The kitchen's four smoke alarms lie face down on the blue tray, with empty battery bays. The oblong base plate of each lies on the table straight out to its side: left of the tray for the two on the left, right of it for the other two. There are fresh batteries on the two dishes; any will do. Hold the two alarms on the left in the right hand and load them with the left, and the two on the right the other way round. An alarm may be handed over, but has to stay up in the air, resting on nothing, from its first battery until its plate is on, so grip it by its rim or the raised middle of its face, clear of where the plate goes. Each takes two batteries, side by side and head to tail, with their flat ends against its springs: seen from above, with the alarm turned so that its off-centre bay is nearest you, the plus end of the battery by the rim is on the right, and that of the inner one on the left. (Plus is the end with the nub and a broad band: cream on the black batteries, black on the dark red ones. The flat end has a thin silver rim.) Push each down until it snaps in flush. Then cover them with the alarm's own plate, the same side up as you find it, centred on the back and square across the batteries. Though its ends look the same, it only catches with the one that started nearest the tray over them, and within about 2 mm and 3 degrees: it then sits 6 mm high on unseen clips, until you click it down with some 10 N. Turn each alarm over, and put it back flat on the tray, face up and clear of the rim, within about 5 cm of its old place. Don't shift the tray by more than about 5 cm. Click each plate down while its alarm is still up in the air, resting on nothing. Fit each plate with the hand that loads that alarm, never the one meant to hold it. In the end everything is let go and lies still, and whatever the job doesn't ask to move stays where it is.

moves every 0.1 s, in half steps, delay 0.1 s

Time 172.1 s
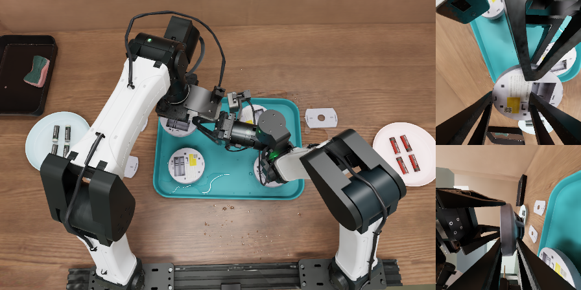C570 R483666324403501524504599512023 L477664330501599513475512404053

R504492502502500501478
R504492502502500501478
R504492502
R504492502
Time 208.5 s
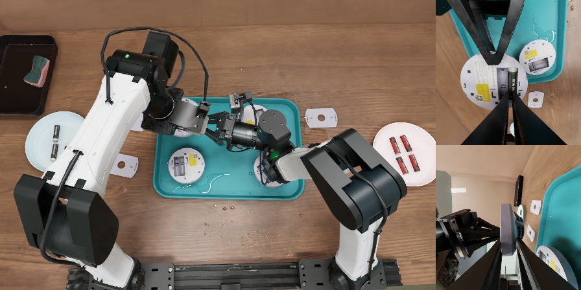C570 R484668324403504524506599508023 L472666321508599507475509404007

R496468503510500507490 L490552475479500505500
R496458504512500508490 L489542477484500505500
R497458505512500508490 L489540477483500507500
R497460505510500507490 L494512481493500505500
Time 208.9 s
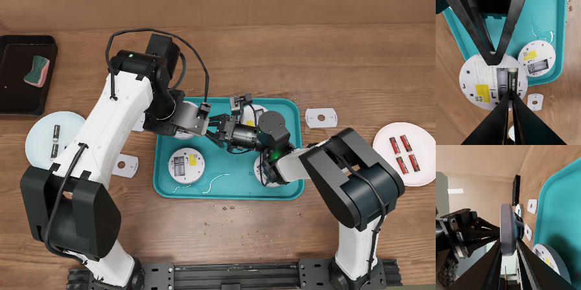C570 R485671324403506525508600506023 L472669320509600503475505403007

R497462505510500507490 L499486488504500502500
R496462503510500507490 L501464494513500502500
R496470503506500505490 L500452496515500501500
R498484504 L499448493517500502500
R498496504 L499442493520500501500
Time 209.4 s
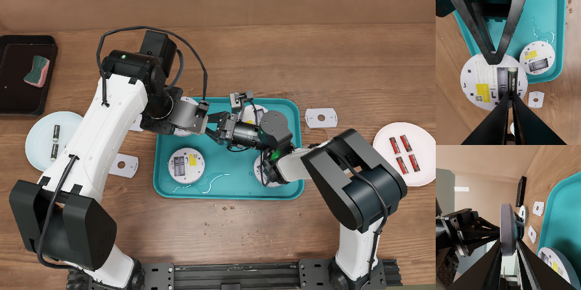C570 R485666324403501525504599512023 L472664320510599509475511404007

R499510502495500497490 L511442487523496516500
R502522501491500496490 L521444484528490534500
R503536499490502493490 L519458485523490529500
R503542499488502492490 L500468491517488520500
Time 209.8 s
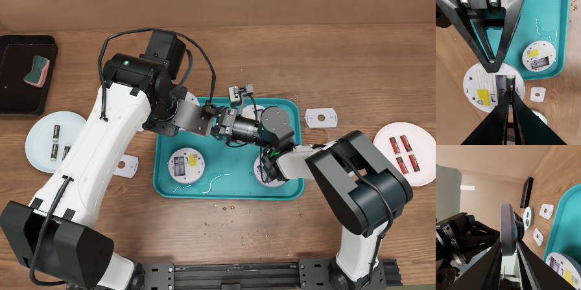C570 R484660325403497524501599516023 L474657320504598518473519406007

R504542497490502493490 L484474497513488511500
R504536497492500494490 L486476497510490507500
R504534497492500494490 L491478496507494504500
R502534496492500494490 L494478495507494504500
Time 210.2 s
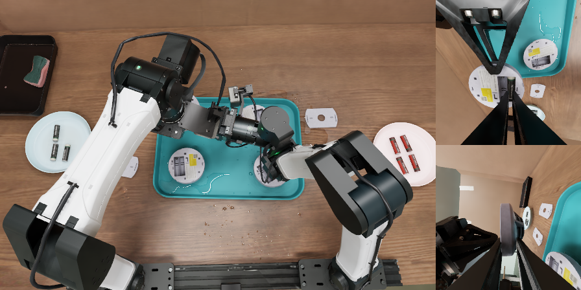C570 R484660325403497524501599515023 L475656319497597523474521406007

R502530496494500495490 L496482494505496503500
R502524496 L497486496
R501512498 L499494497
hold
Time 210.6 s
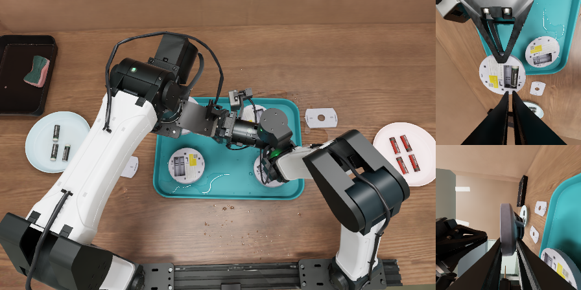C570 R484664325403501524503599511023 L474653319495596526477524406007

L504498500
L504498500
hold
hold
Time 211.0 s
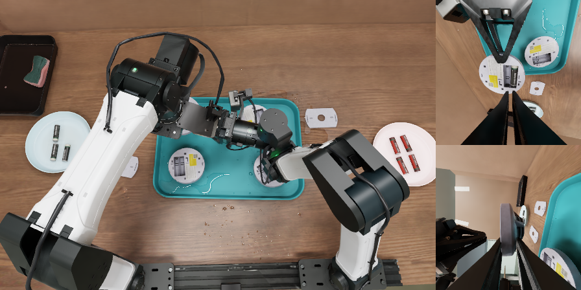C570 R484665325403501524504599511023 L474653319494596526476524406007

hold
hold
hold
hold
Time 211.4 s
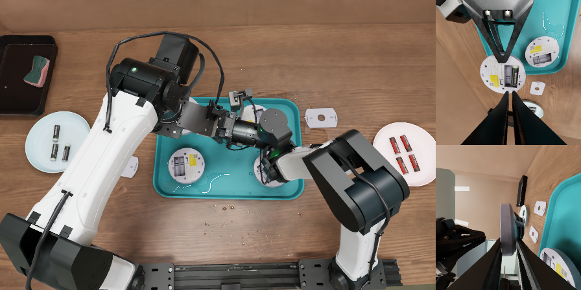C570 R484665325403501524504599512023 L474653319495596526476524406007

hold
L476506499496490498500
L453510499493478496500
L404518500489452495500
L363524502486428493500
L342534505484408492500
L339542510483400489500
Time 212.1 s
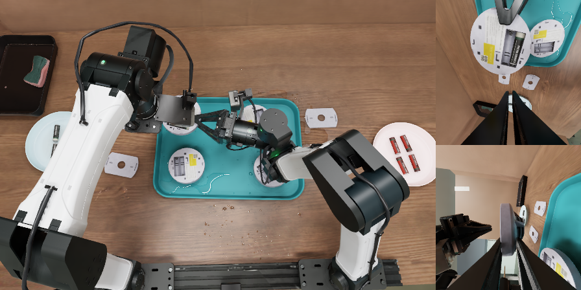C570 R484665325403501524504599512023 L458654320490597520502520402007

L345554520481396488500
L345564524481392488500
L348570519481392488500
L347574512483394489500
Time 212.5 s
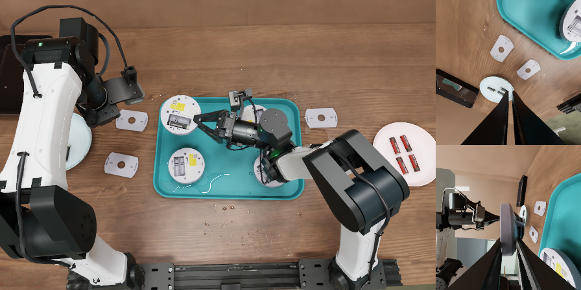C570 R484665325403501524504599512023 L434658322486599507548513413007

L350578497485396490500
L351580487485396490500
L357588470485400490520
L360596462486404493520
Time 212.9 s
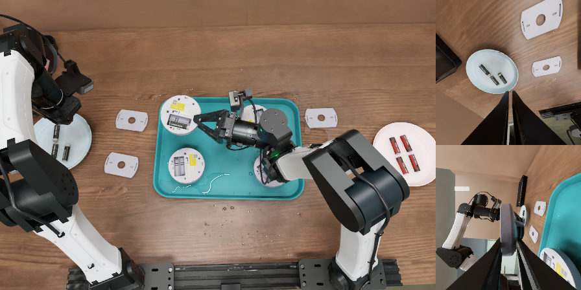C570 R484665325403501524504599512023 L408668324490599492587504451007

L391606464487424494510
L417612470490444493500
L451598482494468495500
L473584487496484496500
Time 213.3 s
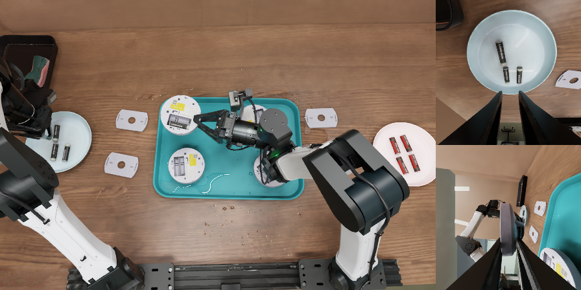C570 R484665325403501524504599512023 L386683319498599484600501494026

L491560487494492495500
L503550479490496493500
L504544478489496490500
L504544478489496490500
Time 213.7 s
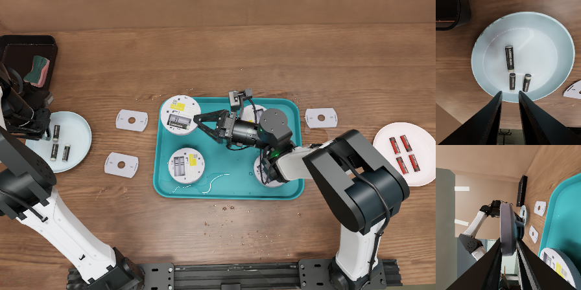C570 R484665325403501524504599512023 L383687320497599485600503498026

L503542479491496491500
L501542480492496494500
L503534479492498494500
L502522487496498496500
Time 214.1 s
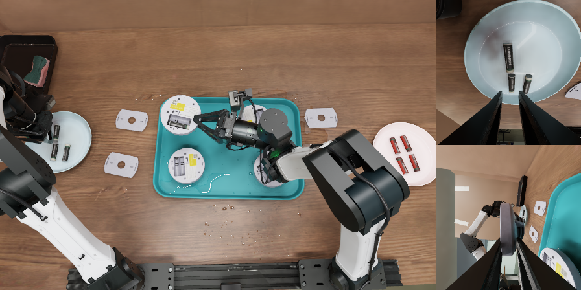C570 R484665325403501524504599512023 L383689319498599483600502498026

L500508496
hold
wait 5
L506512505
L511520510501500498500
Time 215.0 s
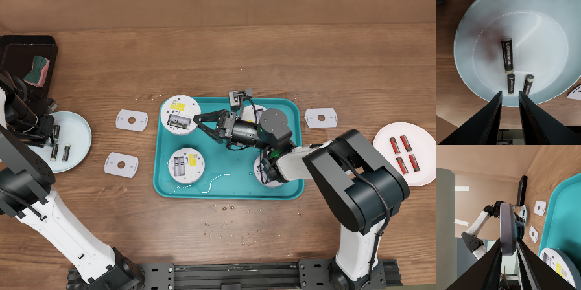C570 R484665325403501524504599512023 L383692317500598481600500499026

L513522509
L514522507
L511524505
L509522504
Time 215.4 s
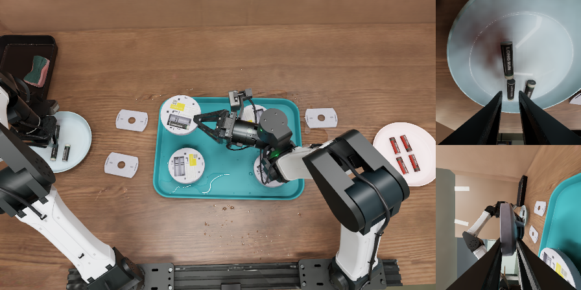C570 R484665325403501524504599512023 L383695318501598482600499500026

L509522504
L510516503
L510516503
L509518504
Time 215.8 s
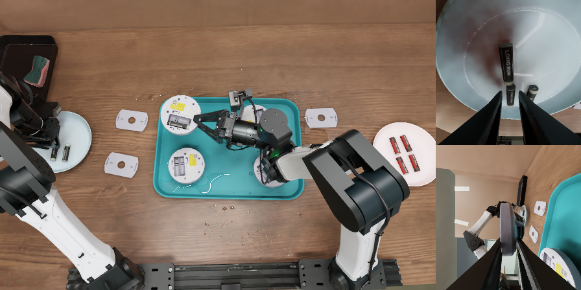C570 R484665325403501524504599512023 L384698318501598482600499500026

L509514504
L510510503
L509506504
L509504504
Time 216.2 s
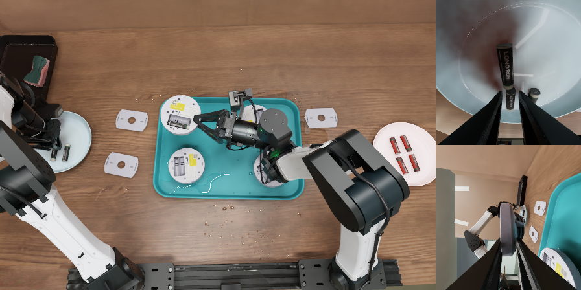C570 R484665325403501524504599512023 L384700317501598482600499500026

L506502505
L506502505
L506502505500500500473
L506500505500500500473
L503500504500500500488
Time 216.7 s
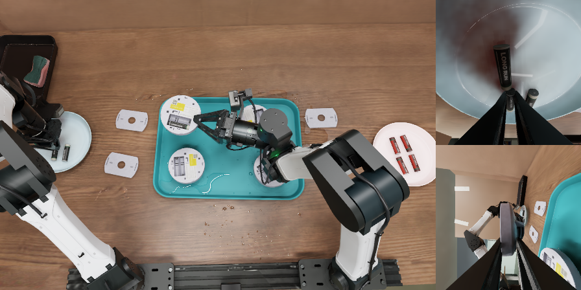C570 R484665325403501524504599511023 L384700318502598482600498500012

L501500503500500500488
L501500503500502500488
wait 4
L496476503
L495450502499502502490
L523410520504518502490
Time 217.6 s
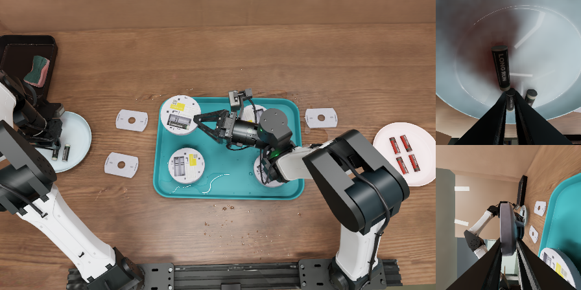C570 R484665325403501524504599511023 L385699318502598480600498500012

L548378539513532502490
L590372553520556501490
L615366565530572499490
L633368556534582499490
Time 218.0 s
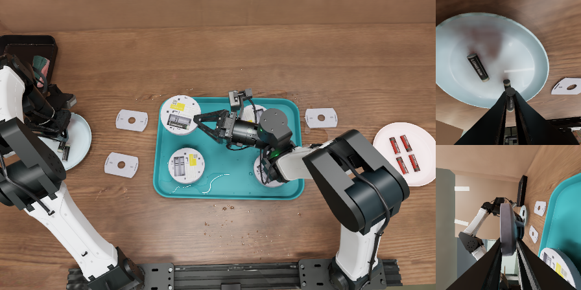C570 R484665325403501524504599511023 L396689323501598480598495482012

L643382539529586494490
L648396517525588494490
L648402504523588494490
L652404486524590492490
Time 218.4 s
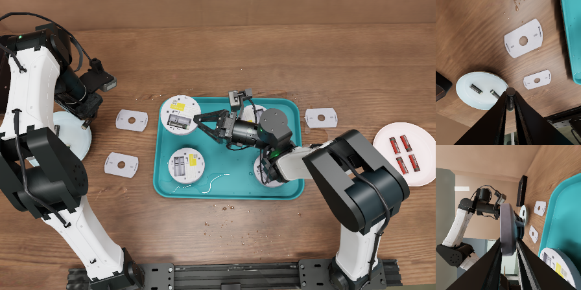C570 R484665325403501524504599511023 L422674330498600493580497440012

L650402476524592492490
L651406461524596492490
L649412451525598490490
L645428449525598490490
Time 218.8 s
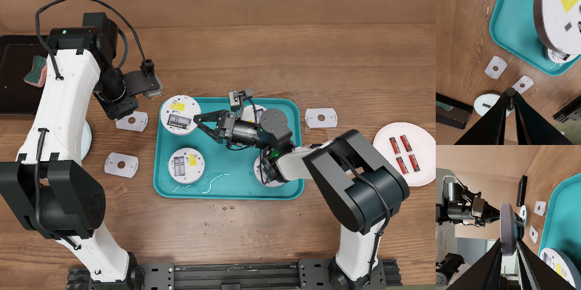C570 R484665325403501524504599511023 L448662327501600503541502409012

L643442454525598490490
L631470469522590491490
L619490476520580492490
L575500483513552495490
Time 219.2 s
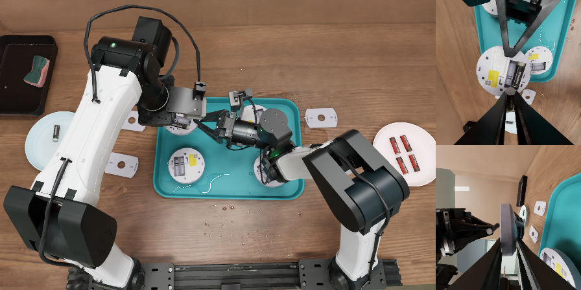C570 R484665325403501524504599511023 L473657322509599511492512401012

L538498485508528497490
L510492489505510498490
L497488492505504498490
L493486492
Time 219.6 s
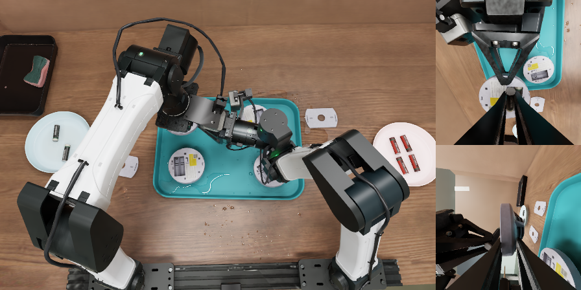C570 R484665325403501524504599511023 L481659321512599512476515404012

L493486492
L493484492
L493482492
L495480493
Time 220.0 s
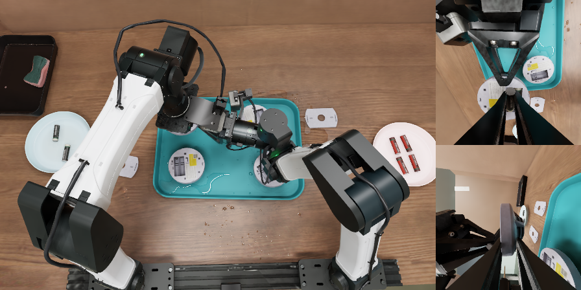C570 R484665325403501524504599511023 L481659320512599512476515404012

L496482496
L497490496
hold
hold
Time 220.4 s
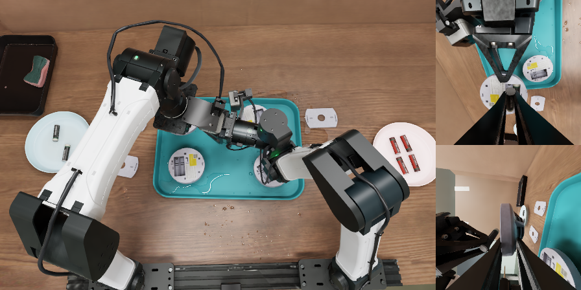C570 R484665325403501524504599511023 L481657319513598514475517405012

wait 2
L497506505498500499490
L494510508497498496490
L493514510
L494520508494498499490
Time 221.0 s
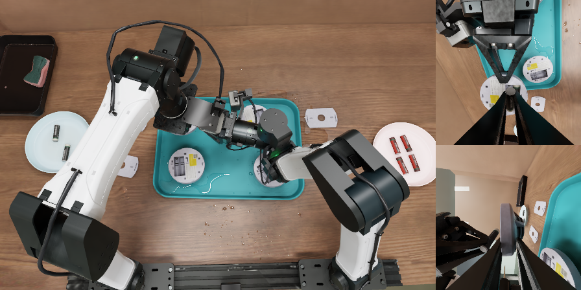C570 R484665325403501524504599511023 L481657320514598515475518405012

L495522506492498503490
L495524506492498503490
L490526506492498503490
L487524509492498503490
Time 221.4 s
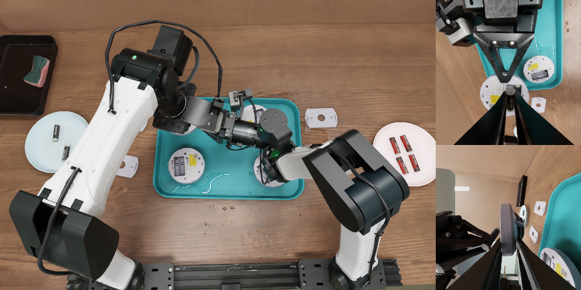C570 R484665325403501524504599511023 L481658320515598514475518405012

L485526508492498503490
L487526509492500503490
L489526508492500503490
L492526507492500503490
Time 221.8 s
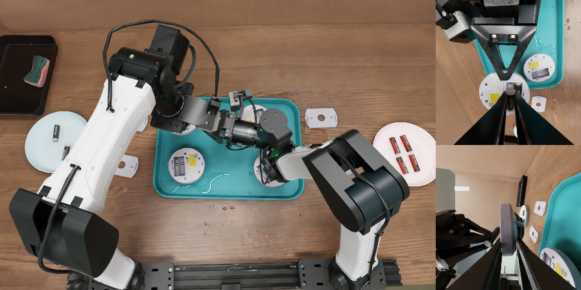C570 R484665325403501524504599511023 L479658321514598514475517405012

L494526508492498503490
L494526508492498503490
L494524508492498503490
L494522508493498501490
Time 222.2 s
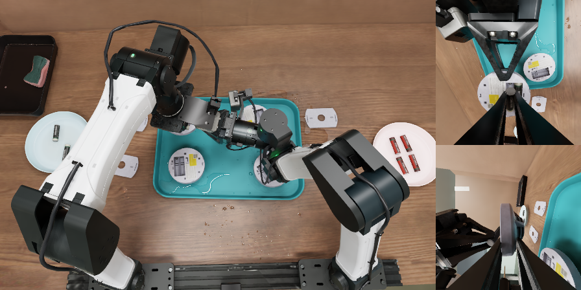C570 R484665325403501524504599511023 L479659321514598513475516405012

L495520506495498502490
L495518506495498502490
L495518506495498502490
L495516506
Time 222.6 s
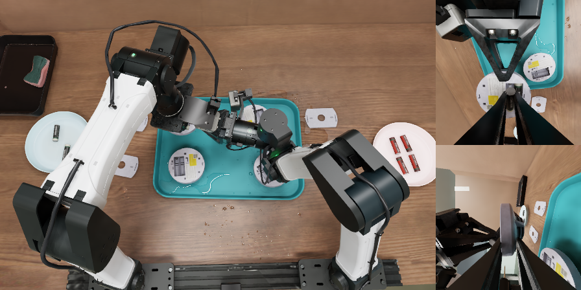C570 R484665325403501524504599511023 L479660321514598512475515404012

L497508505
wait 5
L498498504
hold
hold
hold
hold
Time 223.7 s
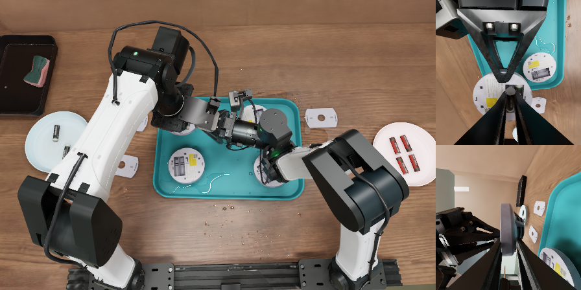C570 R484665325403501524504599511023 L479662322513599510475513404012

L499484497
L501470494
L501460494
L504458493
L511470492506500501490
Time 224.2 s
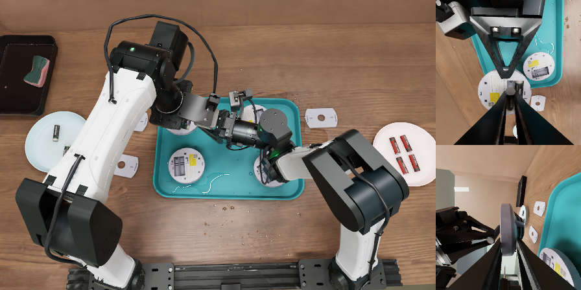C570 R484665325403501524504599511023 L478658322514599510475513404012

L520484492512502499490
L517494488509502500490
L513500482
L510496476
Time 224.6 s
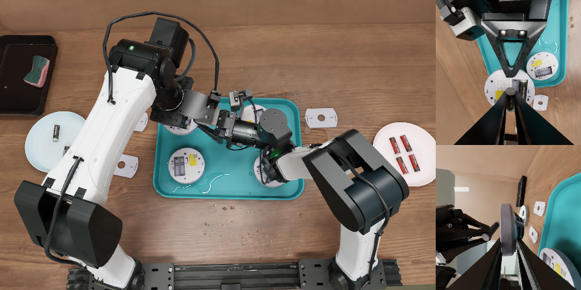C570 R484665325403501524504599511023 L479658323514598514475517405012

L509492478
L509490478
L508488479
L509488478
